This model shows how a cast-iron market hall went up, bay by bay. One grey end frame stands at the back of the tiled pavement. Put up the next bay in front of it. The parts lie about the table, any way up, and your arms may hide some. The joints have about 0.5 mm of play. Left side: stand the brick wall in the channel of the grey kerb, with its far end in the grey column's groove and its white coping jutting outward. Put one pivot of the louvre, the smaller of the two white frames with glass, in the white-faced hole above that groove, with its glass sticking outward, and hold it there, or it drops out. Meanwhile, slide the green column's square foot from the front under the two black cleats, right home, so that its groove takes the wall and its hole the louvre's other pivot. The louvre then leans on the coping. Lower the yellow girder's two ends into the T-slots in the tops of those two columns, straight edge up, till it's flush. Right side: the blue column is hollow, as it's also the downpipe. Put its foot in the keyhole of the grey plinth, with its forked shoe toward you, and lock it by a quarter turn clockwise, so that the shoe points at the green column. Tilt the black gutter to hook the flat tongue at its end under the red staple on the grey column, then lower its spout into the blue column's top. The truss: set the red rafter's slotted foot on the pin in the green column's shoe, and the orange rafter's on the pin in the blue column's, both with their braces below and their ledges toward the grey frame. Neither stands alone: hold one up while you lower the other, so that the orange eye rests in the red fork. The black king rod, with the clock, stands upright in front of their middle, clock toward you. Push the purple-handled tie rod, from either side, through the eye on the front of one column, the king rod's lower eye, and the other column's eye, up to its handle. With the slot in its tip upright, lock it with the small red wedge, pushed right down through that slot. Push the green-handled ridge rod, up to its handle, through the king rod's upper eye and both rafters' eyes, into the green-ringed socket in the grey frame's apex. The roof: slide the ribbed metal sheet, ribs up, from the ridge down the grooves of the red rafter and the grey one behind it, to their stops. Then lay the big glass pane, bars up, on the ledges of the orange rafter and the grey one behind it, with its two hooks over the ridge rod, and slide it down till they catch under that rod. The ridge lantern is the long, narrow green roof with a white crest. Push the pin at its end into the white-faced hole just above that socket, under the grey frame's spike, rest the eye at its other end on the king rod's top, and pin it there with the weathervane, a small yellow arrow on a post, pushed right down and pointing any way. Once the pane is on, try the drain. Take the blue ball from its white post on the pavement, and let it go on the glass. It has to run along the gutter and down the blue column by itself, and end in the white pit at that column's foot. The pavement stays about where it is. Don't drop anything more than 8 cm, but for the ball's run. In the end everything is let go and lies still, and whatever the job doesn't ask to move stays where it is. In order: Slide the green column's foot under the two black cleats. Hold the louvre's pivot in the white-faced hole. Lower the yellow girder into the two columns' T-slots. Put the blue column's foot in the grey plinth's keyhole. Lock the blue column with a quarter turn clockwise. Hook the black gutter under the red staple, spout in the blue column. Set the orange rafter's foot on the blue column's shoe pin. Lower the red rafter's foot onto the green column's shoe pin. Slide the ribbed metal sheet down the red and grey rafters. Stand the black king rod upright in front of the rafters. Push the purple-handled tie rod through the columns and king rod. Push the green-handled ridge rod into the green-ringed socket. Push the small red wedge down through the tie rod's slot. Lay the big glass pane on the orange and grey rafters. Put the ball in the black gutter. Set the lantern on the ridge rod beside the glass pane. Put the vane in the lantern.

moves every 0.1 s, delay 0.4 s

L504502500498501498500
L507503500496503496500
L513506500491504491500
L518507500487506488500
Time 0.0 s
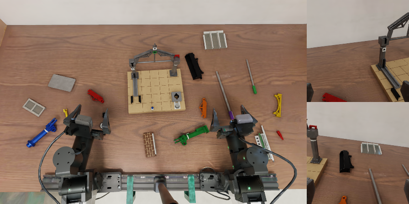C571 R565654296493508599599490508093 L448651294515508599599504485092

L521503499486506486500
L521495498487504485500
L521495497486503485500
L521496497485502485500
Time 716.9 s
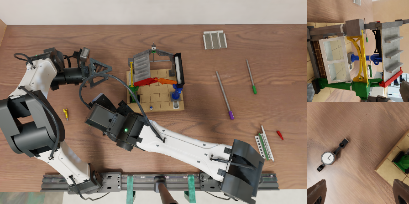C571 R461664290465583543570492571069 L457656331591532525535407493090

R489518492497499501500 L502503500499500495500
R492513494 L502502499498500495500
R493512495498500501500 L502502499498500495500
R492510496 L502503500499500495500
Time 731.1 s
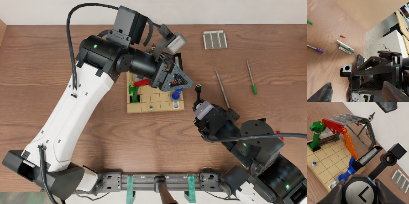C571 R532626289452539579563453562030 L522608300591539485517432429053

R498490495501495501490
R496490496501495501490
R496491496500496501490
R495490496500496502490
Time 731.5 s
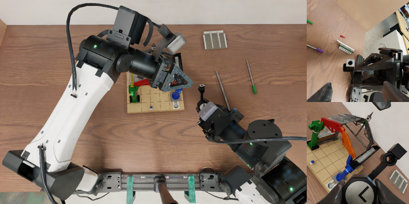C571 R534625289451538579562452562030 L522608300591539485517432429053

R496490497500497502490
R496490497501497502490
R496489497501497502490
R496490497501497502490
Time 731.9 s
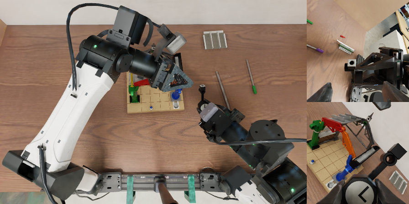C571 R534625289450538578561451562030 L522608300591539485517432429053

R496490497501497502490
R496490497501497502490
R496490497501497502490
R496490497501497502490
R497490498501497502490
R498490498
R499493499
R499496499
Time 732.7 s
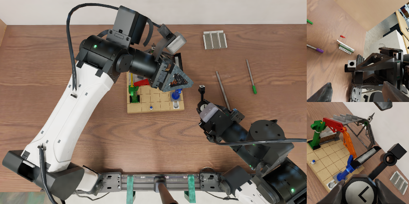C571 R534625288449538577561452563030 L522608300591539485517432429053

R500496500
R500496500
R500496500
R500496500
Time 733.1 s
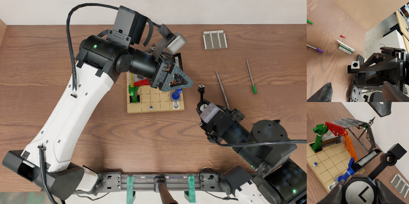C571 R533624288447537577560452564030 L522608300591539485517432429053

R500496500
R500496500
R500497500
hold
hold
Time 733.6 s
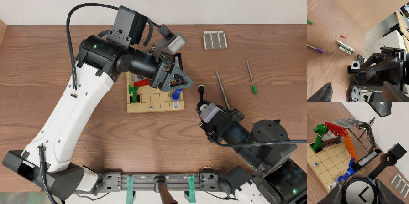C571 R533623288447536577560452564030 L522608300591539485517432429053

hold
hold
L503501499
L506502499
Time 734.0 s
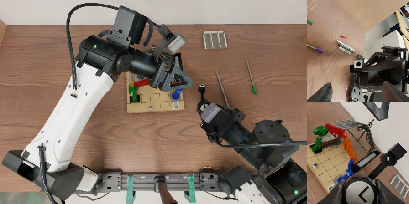C571 R533622288447536577560452564030 L522608300591539485517432429053

L512505497
L515506496
L512505496
L509504497497498501500
L507502499
L507502498
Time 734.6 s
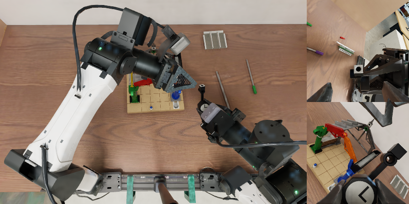C571 R533623288447536577560452564030 L526609300591538484515433427053

L507502498
L505502498
L505502498
L505502499
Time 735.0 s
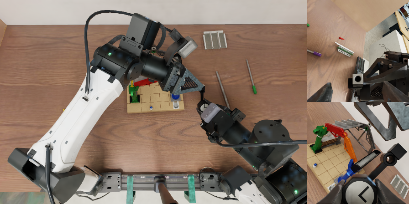C571 R533623288447536577560452564030 L529611299591538484516432428053

L505501499
L502500499
hold
hold
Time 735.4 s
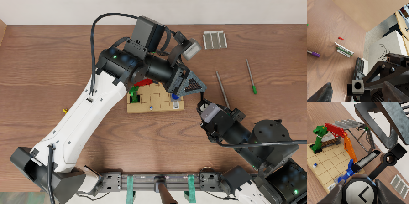C571 R533623288447536577560452564030 L532612299591538484516432429053

hold
hold
hold
hold
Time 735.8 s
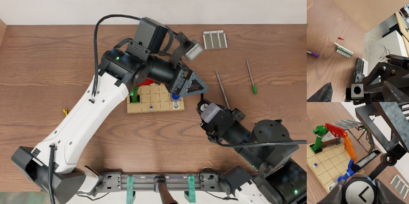C571 R533623288447536577560452564030 L532612298591538484517431429053

hold
hold
hold
L500500500500500500460
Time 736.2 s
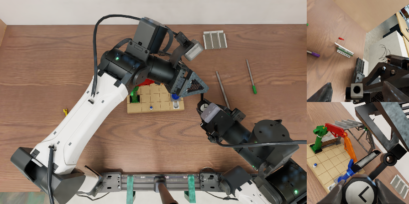C571 R533623288447536577560452564030 L532612298591538485517432429053

L500500500500500500460
L500500500500500500469
L500500500500500500487
L500499499500500500489
L500499499500500500489
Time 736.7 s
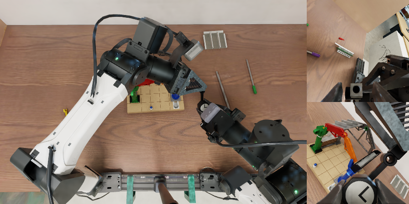C571 R533623288447536577560452564030 L532612298591539485518432429013

L500499499500500500489
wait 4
R500500500500500499522
R500500500500500499522
R500500500500501500518
hold
hold
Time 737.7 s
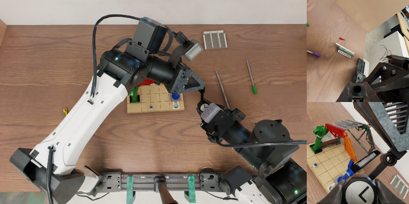C571 R533622288447536577560452564032 L532612298591539486518432429012

hold
hold
hold
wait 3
R503499496
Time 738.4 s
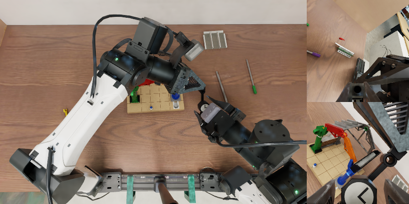C571 R534622288447536577560452564050 L532612298591539486518432429012

R507496491
R510492486
R511487484
R511485486
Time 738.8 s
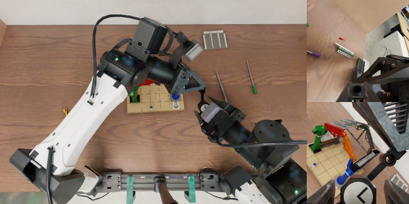C571 R534623288448536577560452564050 L532612298591539486518432429012

R508488488
R505490489
R503492492
R503492492
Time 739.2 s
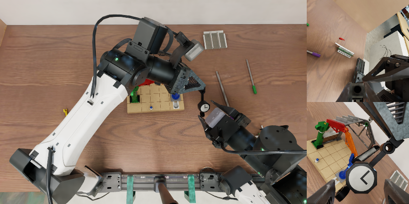C571 R537622284449538577561453563050 L532612298591539486518432429012

R504492492
R505492490
R504491490502498500500
R502492492502497500500
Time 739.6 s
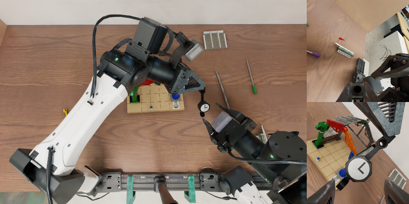C571 R539620281449538577562453563050 L532612298591539486518432429012

R501493495503498500500
R500495496502498499500
R499496496502497499500
R500496497
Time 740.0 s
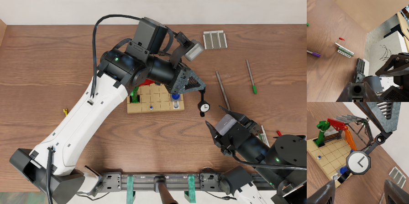C571 R540619280449538577562454563050 L532612298591539486518432429012

R500497497502498499500
R499497497
R499497497
R500497497
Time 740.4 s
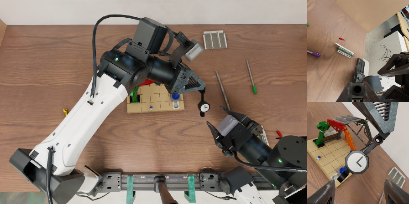C571 R540619279449538577562453563050 L532612298591539486518432429012

R501497497
R501497497
R500497497
R500497497
R501496498
R500496497
R500496497
R500497498
R500497498
R500497498 L495505503504501500490
R501497498 L490510505507501501490
R500497498 L481519507514503502490
R500497497 L472527510520503502490
R500497497 L467528511526504502490
R500497498 L466527510530505502490
